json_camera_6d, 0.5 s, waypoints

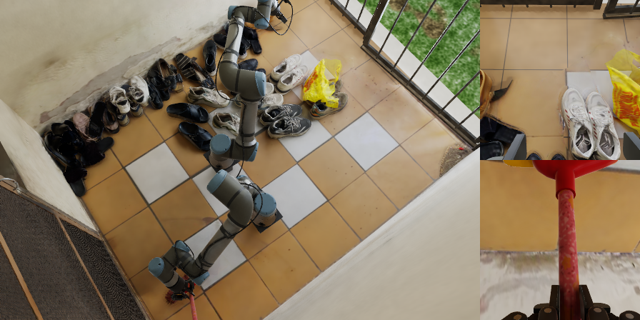R -245 671 2033, 43 63 65, 73 -66 16, 20. L 236 -834 2394, 40 5 92, 60 74 -30, 87. Camera 2482, 0 -36 -93
{"right": {"position": [-0.245, 0.671, 2.033], "rotation": [-0.532, -0.406, 0.743, 0.731, -0.663, 0.161], "gripper": 0.020}, "left": {"position": [0.236, -0.834, 2.394], "rotation": [0.692, -0.670, -0.268, 0.601, 0.741, -0.301], "gripper": 0.087}}

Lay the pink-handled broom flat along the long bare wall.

{"right": {"position": [-0.256, 0.636, 1.997], "rotation": [-0.531, -0.406, 0.744, 0.734, -0.659, 0.164], "gripper": 0.000}, "left": {"position": [0.236, -0.834, 2.394], "rotation": [0.692, -0.670, -0.269, 0.601, 0.741, -0.300], "gripper": 0.088}}
